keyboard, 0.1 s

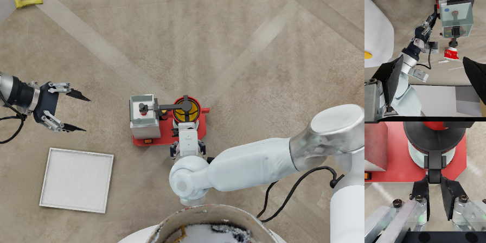R 12 1354 305, -3 87 50, 100 -1 6, 14. L -226 1111 306, 76 64 -10, 14 0 99, 69. Camera 1435, 0 97 25, 100 0 0

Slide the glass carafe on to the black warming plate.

R> a1 z14
